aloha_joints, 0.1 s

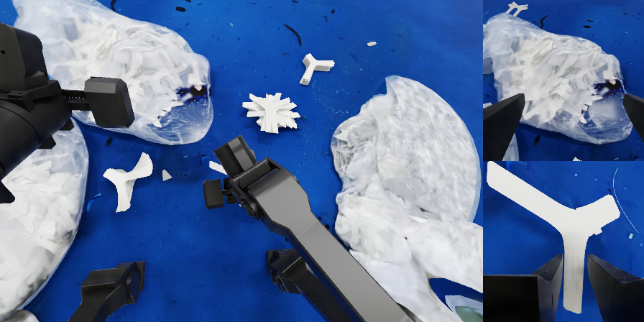R joints 31 76 51 -57 4 24, 209 -82 92, 15 1 -99, 12 -99 1, 19. L joints 1 70 74 -43 0 1, 356 199 298, 78 0 -62, 0 -100 -1, 86. Camera 163 2 605, 22 -17 -96, -4 -99 16
[0.014, 1.218, 1.289, -0.744, 0.006, 0.016, 1.00, 0.542, 1.331, 0.895, -0.993, 0.069, 0.417, 0.22]

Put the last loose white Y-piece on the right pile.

[0.014, 1.218, 1.289, -0.744, 0.006, 0.016, 1.00, 0.520, 1.337, 0.933, -1.021, 0.074, 0.417, 0.00]
